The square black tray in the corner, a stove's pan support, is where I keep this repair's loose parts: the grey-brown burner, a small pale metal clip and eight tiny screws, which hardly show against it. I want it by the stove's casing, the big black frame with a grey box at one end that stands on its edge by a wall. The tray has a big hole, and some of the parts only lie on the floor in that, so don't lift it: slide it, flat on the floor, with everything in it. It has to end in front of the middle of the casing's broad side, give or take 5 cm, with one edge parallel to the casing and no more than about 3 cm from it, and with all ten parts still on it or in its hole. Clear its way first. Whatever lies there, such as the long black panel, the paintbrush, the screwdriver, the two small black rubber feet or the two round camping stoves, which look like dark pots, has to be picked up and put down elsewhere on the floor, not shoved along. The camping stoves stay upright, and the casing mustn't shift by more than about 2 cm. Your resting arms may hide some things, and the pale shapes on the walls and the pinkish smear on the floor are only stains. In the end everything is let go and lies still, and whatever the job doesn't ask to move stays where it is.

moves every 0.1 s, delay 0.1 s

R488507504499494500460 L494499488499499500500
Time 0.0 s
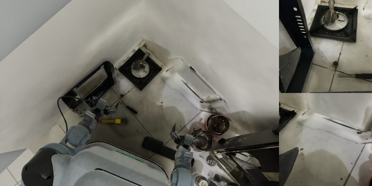C581 R564785257520559579597501475101e535707115 L467783296542559569586499449101e390705171

R476514509497489501460 L488498476499498501500
R461523514495482501460 L479497461497497502500e482457483
R452528518494478500476 L474495453497497502500e478446483
R448532519493476499488 L471495448496498502500
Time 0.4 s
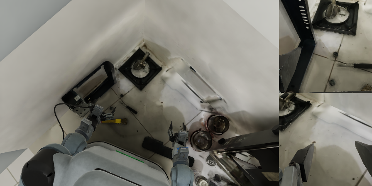C581 R552791261504563578600501494057e542711118 L461782286538561570588500452101e387695166

R446532520493475499500 L468496447496497502500
R446532520494474499500 L463495451496497503500
R446533520494474498500 L461496452496497503500e487437496
R447534519494475497500 L458495455496496502500e486439503
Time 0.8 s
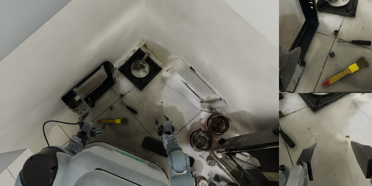C581 R530804268479570568596501529049e555721132 L448779266534565568590500456101e383671159

R446533520494475497500 L456497455495497502500
R447533519494475496500 L454498459495497503500
R447533520495475496500 L455498463496498503500
R449532519495476495500 L464498472497498502500
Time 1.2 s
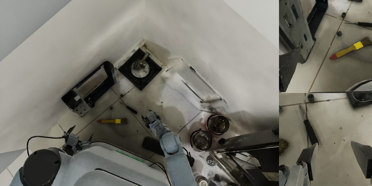C581 R508817276460576551579500561049e562732154 L431777251529569567592499460101e380650160

R453531518495477495500 L471500478497498502500
R463524514497482496500 L485499489
R474520511498486496500 L494500495
R488512503499493498500
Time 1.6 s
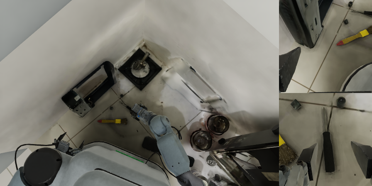C581 R490827282452581534558500581049e562739177 L422777244527571565593500462101e380641161

R496504502
R502503499
R500502499
hold
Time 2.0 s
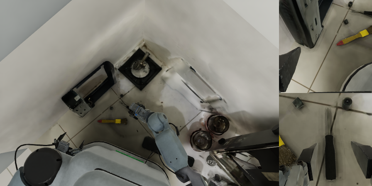C581 R488829283452582532555499583049e562739181 L422777244527571565593500462101e380641161

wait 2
R499503498
R498505497
R497507496
R497507496
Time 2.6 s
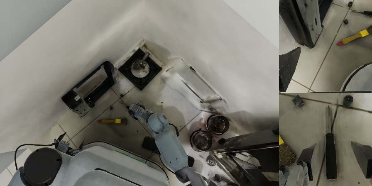C581 R488831283452582532555499583049e561739181 L422777244527571565593500462101e380641161

R498507497
R499508498
R498507499
R499507499
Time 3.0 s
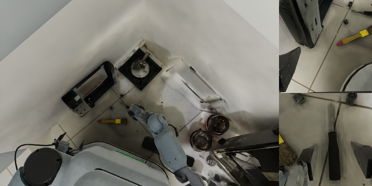C581 R488833282452582532555500583049e560740181 L422777244527571565593500462101e380641161

R499507499
R500507500
R500507500
R500507500
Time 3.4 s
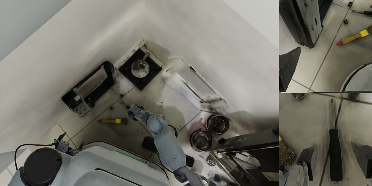C581 R487836281452582532555500583049e559740181 L422777244527571565593500462101e380641161

R500506501
R500506501
R500505502
R500505502e504499507
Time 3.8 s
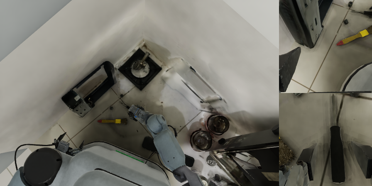C581 R487839281452582532555500583049e559740182 L422777244527571565593500462101e380641161

R500504502e505499507
R501503501
R502503501
R501502502
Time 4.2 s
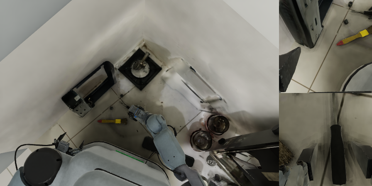C581 R487840281452582532555500583049e559740183 L422777244527571565593500462101e380641161

R501502502
R500502502
R500503501
R500500500
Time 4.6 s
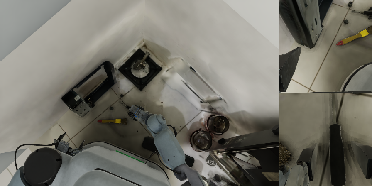C581 R487840282452581532555500583049e559740184 L422777244527571565593500462101e380641161

R500500500
hold
hold
R500498500500500500482
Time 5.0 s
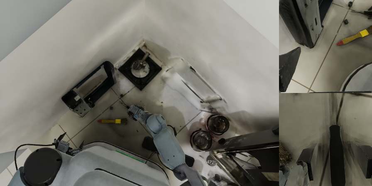C581 R487840282452581532555500583049e559740184 L422777244527571565593500462101e380641161

R500497500500500500482
R500497500500500500460
R500499500500500500465
R500499500500500500477
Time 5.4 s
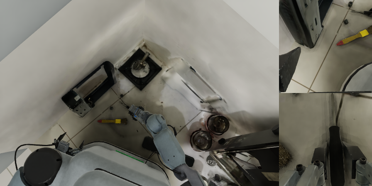C581 R487840282452581532555499583020e559740184 L422777244527571565593500462101e380641161

R500500500500500500485
R500500500500500500485
R500500500500500500485
R500496500
R500492500
R500482501
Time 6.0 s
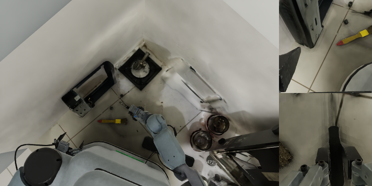C581 R487839281452582532555500583016e560740183 L422777244527571565593500462101e380641161

R499474501
R499480502
R498491503
hold
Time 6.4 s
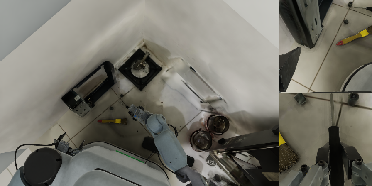C581 R487832282452582532555499583016e562739181 L422777244527571565593500462101e380641161

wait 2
R501491495500499500490
R502483489500497500490
R502484469501490501490
R501489452501484501490
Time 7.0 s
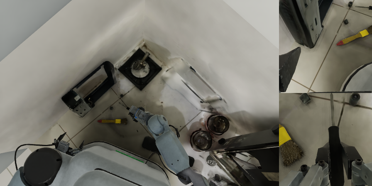C581 R488829278451581530552500585016e566737179 L422777244527571565593500462101e380641161

R503497437500481500490
R502497434500480500490
R503501432500479500490
R503503432500479500490
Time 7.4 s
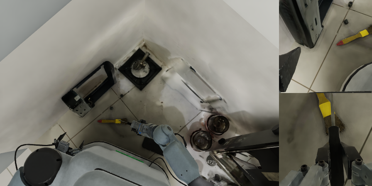C581 R490828250444582515524499597016e578731172 L422777244527571565593500462101e380641161

R501517448500483500490
R500530463500487501490
R501530482500494500490e491506501
R504524495e490507501
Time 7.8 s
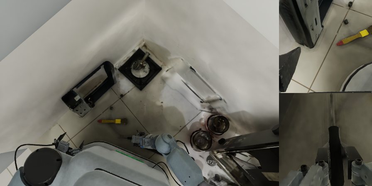C581 R490835235442581504506499600016e582728169 L422777244527571565593500462101e380641161

R499513501
R500508501
R500503501500500500530
R500500501500500500530
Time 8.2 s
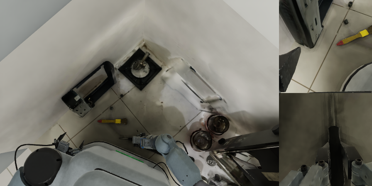C581 R490840234442581504506499600017e579730170 L422777244527571565593500462101e380641161

R501500501500500500525
R500500501500500500508
hold
hold
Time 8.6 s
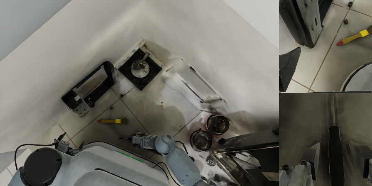C581 R490840234442581504506499600044e579729170 L422777244527571565593500462101e380641161

R500488502
R499475502
R487466516501499499500
R475465528501498498500
R462477543502498498512
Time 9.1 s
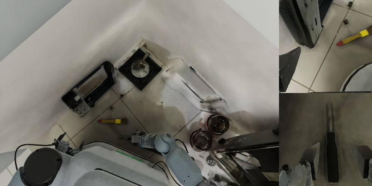C581 R487830239444583503505500600044e578730173 L422777244527571565593500462101e380641161

R459492547501498497512
R461502543500498497509
R467505540500498496500
R477506529500498497500
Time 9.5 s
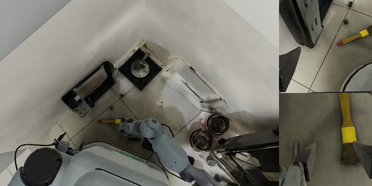C581 R473827255447585503503499600056e569736187 L422777244527571565593500462101e380641161

R482504522500498498500
R494504509
R497501503
R501502498
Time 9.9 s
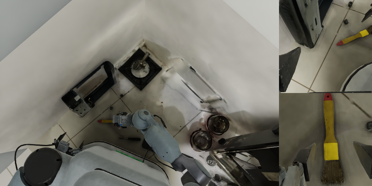C581 R466828263449586502501499600056e562739196 L422777244527571565593500462101e380641161

R501502499
hold
hold
hold
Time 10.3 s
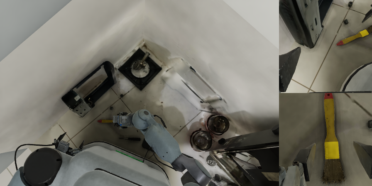C581 R467829262449586501501499600056e562739196 L422777244527571565593500462101e380641161

hold
R498509498
R496517497
R496521496
R497521496
R499518497
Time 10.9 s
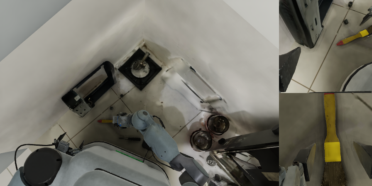C581 R466835262449586502501498600056e559739197 L422777244527571565593500462101e380641161

R499514497
R499510497499500500483
R498507498500500500483
R498504498500500500460e502499504
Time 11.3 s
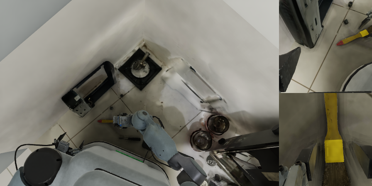C581 R466839262449586502501499600047e558740197 L422777244527571565593500462101e380641161

R498501498500500500460e503499504
R501500500500500500468
R502501501500500500476
R501501500500500500476
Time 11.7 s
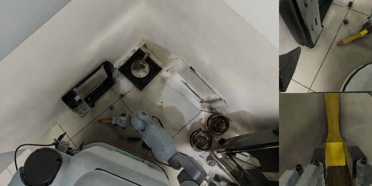C581 R465840262449586501501499600024e558739198 L422777244527571565593500462101e380641161

R501501500500501500476
R501497500
R501493499
R499482499
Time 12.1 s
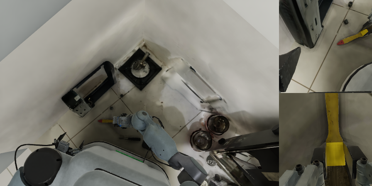C581 R466840262450586502501499600024e559739198 L422777244527571565593500462101e380641161

R497473500
R496480501
R497491502
R499498502
